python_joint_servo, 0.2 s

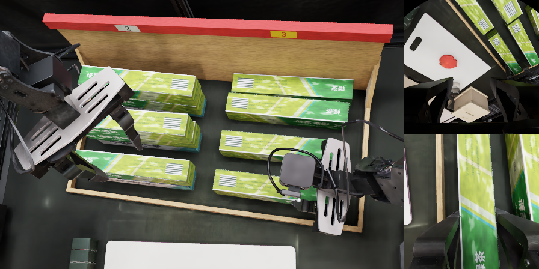R joints -39 -6 66 104 18 -133, 128 -203 33, 6 61 -79, 99 -11 -1, 34. L joints 21 17 -32 -12 99 -116, 120 25 301, -18 -18 -97, 71 -71 0, 52. Camera -17 -214 850, 29 22 -93, 6 -98 -21
right.servo_j([-0.677, -0.108, 1.159, 1.816, 0.307, -2.313])
right.gripper.move(0.034)
left.servo_j([0.359, 0.297, -0.551, -0.206, 1.732, -2.025])
left.gripper.move(0.052)

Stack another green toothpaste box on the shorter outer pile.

right.gripper.move(0.024)
left.gripper.move(0.053)
